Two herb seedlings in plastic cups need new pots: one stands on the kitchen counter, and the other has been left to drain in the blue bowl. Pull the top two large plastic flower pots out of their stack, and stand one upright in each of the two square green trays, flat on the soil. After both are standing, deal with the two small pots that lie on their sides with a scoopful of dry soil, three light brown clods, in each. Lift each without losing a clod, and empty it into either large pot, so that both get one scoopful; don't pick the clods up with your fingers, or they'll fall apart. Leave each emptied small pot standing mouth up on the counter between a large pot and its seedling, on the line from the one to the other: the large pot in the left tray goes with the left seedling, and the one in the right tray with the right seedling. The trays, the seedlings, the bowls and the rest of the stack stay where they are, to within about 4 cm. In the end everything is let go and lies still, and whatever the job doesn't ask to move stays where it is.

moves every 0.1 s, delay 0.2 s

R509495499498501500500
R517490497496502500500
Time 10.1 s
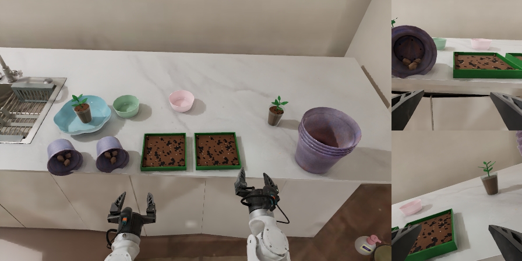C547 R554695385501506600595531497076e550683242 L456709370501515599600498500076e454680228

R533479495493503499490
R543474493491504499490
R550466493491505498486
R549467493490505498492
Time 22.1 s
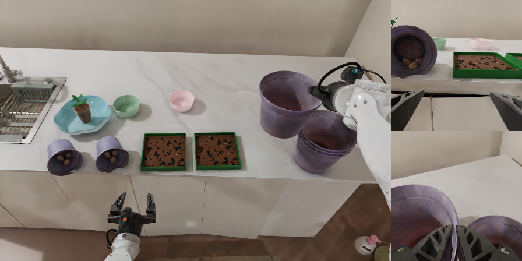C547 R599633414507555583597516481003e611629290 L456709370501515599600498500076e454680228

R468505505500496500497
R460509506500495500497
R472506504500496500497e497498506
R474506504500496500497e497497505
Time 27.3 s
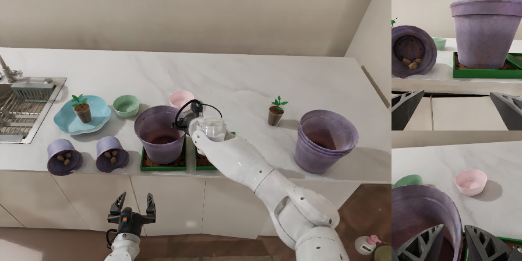C547 R495677429471555579596516524023e565643317 L456709370501515599600498500076e454680228

R500502499
R500502499
R499502499
R499502499
R500502499
R500502499
R500502499
R500502499
R500502499
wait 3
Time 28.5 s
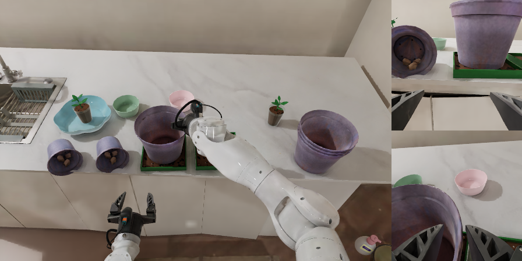C547 R495677429471555579596516524024e565643317 L456709370501515599600498500076e454680228

hold
R501490498
R501479496
R513465493500501501500
R525457490501503501500
R536471493501504500505
R538489494500504500505
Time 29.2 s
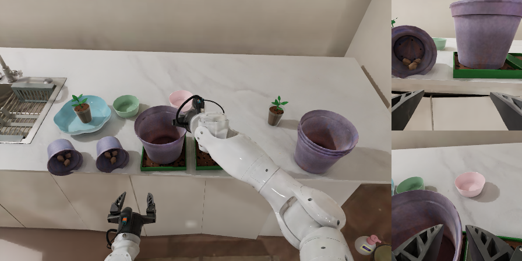C547 R498669426472555579596516522024e569642317 L456709370501515599600498500076e454680228

R540501494499505500500
R529502496500503500500e515508489
R529501496500503500500e514508489
R532503493499504500500
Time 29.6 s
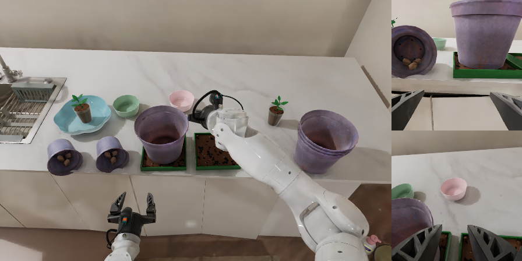C547 R512664424477555581597516517028e579642313 L456709370501515599600498500076e454680228

R538502493499505500500
R528501496500503500500
R529501496500503500500
R533501495500504500500
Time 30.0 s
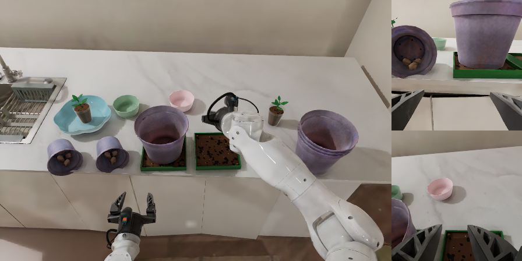C547 R524664422481555582598516512028e585644309 L456709370501515599600498500076e454680228

R540500494500505500500
R529501495500504500500
R529501496500504500500
R532500495499504501500
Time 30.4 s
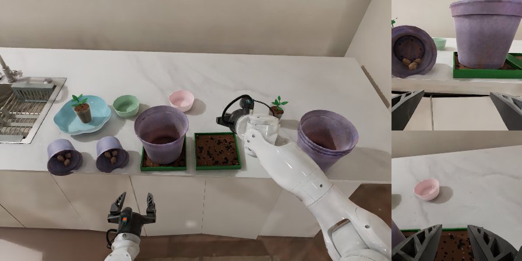C547 R536664420485555582599515507028e592644304 L456709370501515599600498500076e454680228

R540499494500505501500
R529500496500503500500e511503487
R528502495500503500500e509504488
R531502494499504501500
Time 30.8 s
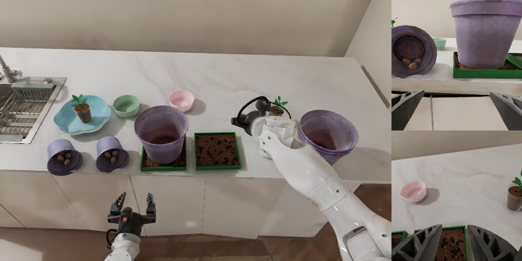C547 R549664419490555583599516502028e598643300 L456709370501515599600498500076e454680228

R539503493499505500500
R529500495500503500500
R528501495500503500500
R532500495500504500500
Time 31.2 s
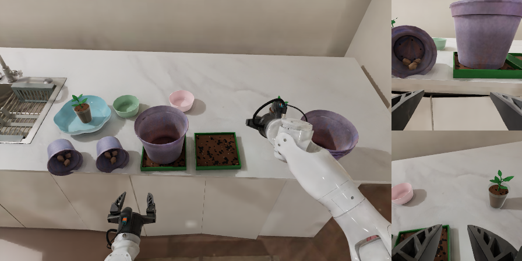C547 R561664417494555583599516497028e602643295 L456709370501515599600498500076e454680228

R539500494500505500500
R528500495500504500500
R529500495500504500505
R532500495500504501505
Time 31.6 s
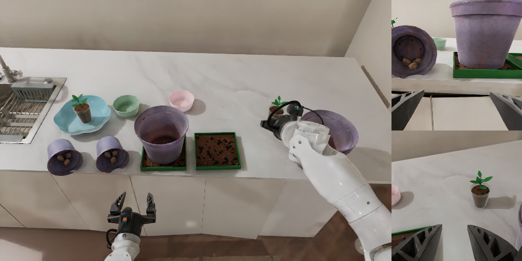C547 R573664415498555584598515492028e607641290 L456709370501515599600498500076e454680228

R540499494500505500500
R530500495500504500500
R529500495500504500500e505499490
R533501495500504501500e506499489
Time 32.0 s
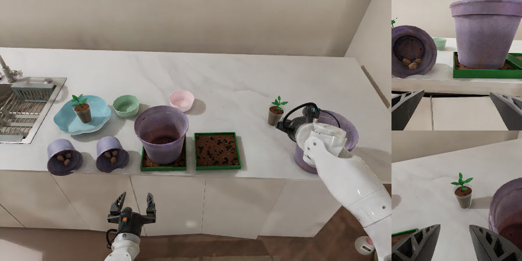C547 R585664413503555584598515487033e611639285 L456709370501515599600498500076e454680228

R539503493499505500500
R529503494499503500500
R528500495500503500500
R534500495500504500500
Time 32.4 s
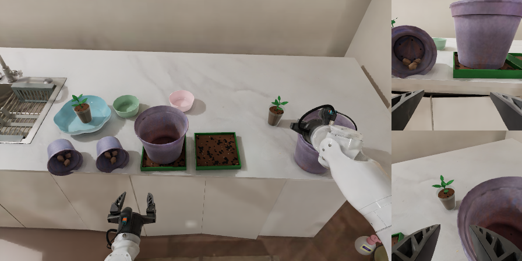C547 R597664411507555583597516482033e613637281 L456709370501515599600498500076e454680228

R540500494500505500500
R529499495500504500500
R529499495500504500500
R533499495500504501500
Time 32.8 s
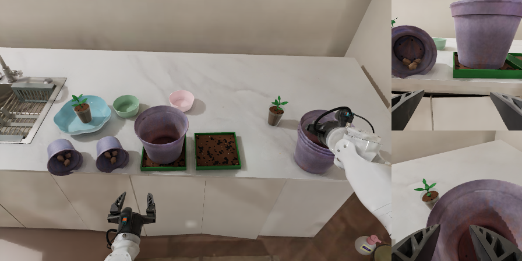C547 R609664409511555583596515477033e616635278 L456709370501515599600498500076e454680228

R541499494500506501500
R529499495500504500500
R526499495500503500500
R527499496500503500500
